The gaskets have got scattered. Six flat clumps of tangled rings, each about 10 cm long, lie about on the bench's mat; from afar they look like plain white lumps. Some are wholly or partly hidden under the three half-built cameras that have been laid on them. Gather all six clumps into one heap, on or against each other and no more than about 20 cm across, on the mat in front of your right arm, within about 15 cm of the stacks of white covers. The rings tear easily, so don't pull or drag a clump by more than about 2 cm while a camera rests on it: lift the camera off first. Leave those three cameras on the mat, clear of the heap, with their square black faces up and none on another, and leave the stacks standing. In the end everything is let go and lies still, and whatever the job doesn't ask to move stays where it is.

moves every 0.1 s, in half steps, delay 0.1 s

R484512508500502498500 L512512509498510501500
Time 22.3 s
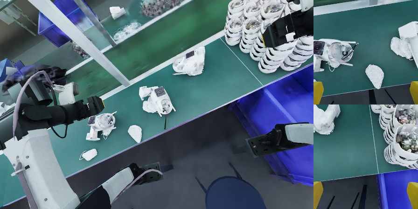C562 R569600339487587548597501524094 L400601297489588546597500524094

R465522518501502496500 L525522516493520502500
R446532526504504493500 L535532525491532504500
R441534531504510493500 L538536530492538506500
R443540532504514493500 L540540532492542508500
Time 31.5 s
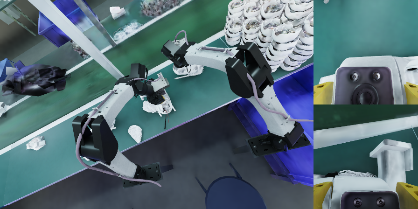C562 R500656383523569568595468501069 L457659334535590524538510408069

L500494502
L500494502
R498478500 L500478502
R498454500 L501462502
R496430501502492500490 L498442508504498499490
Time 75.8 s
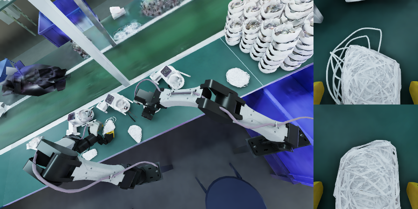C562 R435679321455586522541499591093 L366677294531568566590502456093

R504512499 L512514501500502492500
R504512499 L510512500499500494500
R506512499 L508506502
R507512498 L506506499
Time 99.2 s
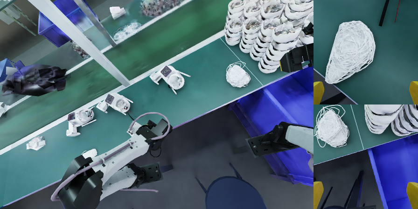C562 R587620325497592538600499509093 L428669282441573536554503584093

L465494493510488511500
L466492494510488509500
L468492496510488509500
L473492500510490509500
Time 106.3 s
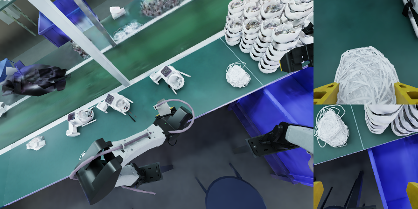C562 R587620325497592538600499509093 L462665309469567567592502540051

L594474547504530499490
L594474545504532499490
L596472546504532499490
L594472543504532499490
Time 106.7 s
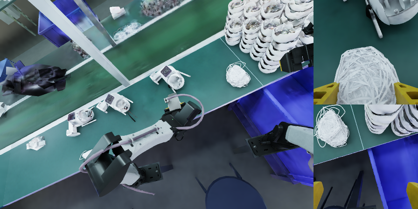C562 R587620325497592538600499509093 L475664315480567571597502525051

L596472544504532499490
L596474544504532499490
L598474544505532497490
L598472544505532497490
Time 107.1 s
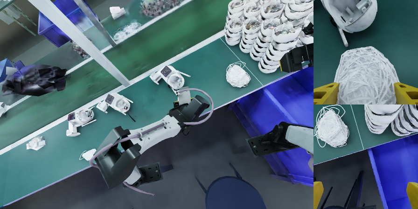C562 R587620325497592538600499509093 L488663321491567574600503509051

L599472542505532497490
L599472542505532497490
L599472540503532497490
L599470540503534495490
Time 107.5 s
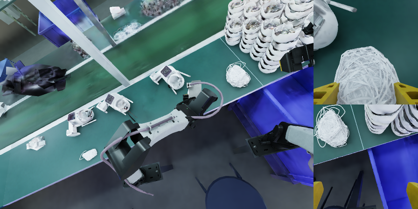C562 R587620325497592538600499509093 L502662328503567574600503493051

L601470541505534495490
L602470539505534495490
L602472539505534495490
L602470539503534495490
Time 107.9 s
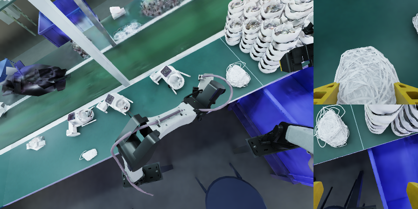C562 R587620325497592538600499509093 L515661334515567573597503477051

L600470538503534495490
L598472536503532497490
L596474536503532497490
L594476535503532495490
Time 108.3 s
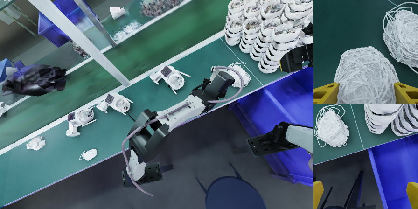C562 R587620325497592538600499509093 L529660340527566570592502462051

L594474535503534495490
L594476535503534495490
L591476532503532495490
L569478523501524494490
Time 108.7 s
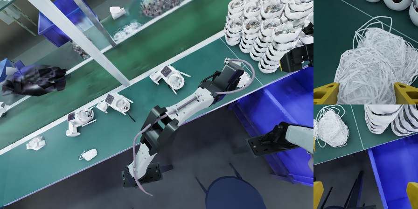C562 R587620325497592538600499509093 L543660345538566565585502447051

L557480520501522494490
L551480519504518493490
L546480521504516493490
L537484517501514494490
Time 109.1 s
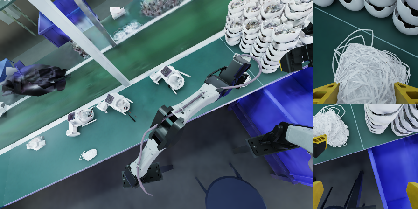C562 R587620325497592538600499509093 L552660348545566560579502439051

L527484515501510494490
L518486512504506493490
L512488511504504493490
L509492513504502493490
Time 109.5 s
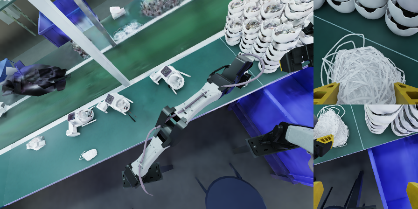C562 R587620325497592538600499509093 L555661349548566558576502435051

L505502512
L506510510
L504510509
L501510506
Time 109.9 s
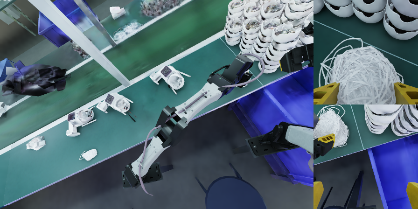C562 R587620325497592538600499509093 L556662349549565558575502434051

L501504506
L500500508
L501502506
L501500506
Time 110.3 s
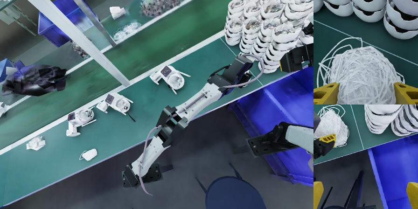C562 R587620325497592538600499509093 L556662349549565558575502434051

L501500506
L501494506
L500490508
L501488506
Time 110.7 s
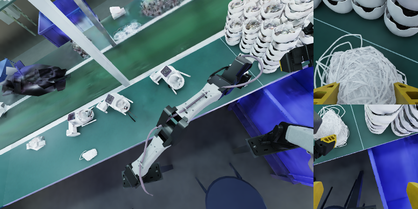C562 R587620325497592538600499509093 L556664350549565557575501434051

L503486505
L503488503
L504490501
hold
